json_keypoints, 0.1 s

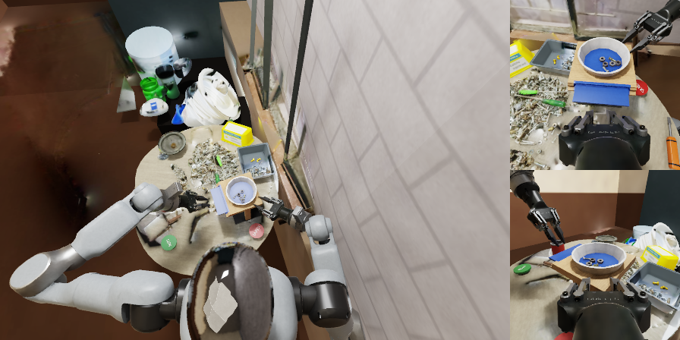R 388 -57 183, 52 76 -39, 83 -56 1, 37. L 386 158 188, 24 -57 -79, -91 -40 1, 26. Camera -13 -34 1281, 45 -1 -89, -2 -100 1
{"right": {"points": [325.3, -148.6, 229.4, 364.6, -41.4, 182.7, 411.6, -73.6, 183.2]}, "left": {"points": [356.7, 226.2, 281.9, 364.7, 148.8, 187.8, 406.5, 167.2, 187.3]}}

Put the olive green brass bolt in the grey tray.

{"right": {"points": [323.9, -148.5, 224.2, 362.9, -41.9, 176.1, 409.4, -73.9, 176.0]}, "left": {"points": [356.8, 208.6, 303.8, 362.7, 137.7, 204.5, 404.1, 156.2, 204.1]}}
